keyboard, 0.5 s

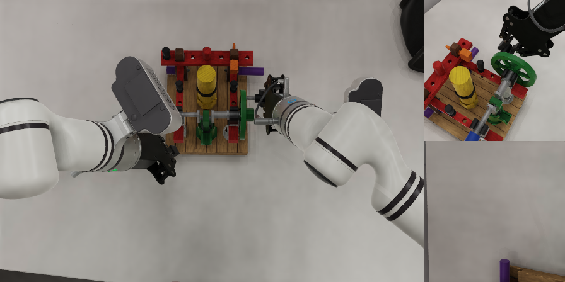R 88 909 333, -16 85 49, -1 50 -87, 13. L -60 836 222, 38 90 20, 48 -1 -88, 0. Camera 1018, 0 96 28, 100 0 0

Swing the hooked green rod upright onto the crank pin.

R> f11 s7 x13
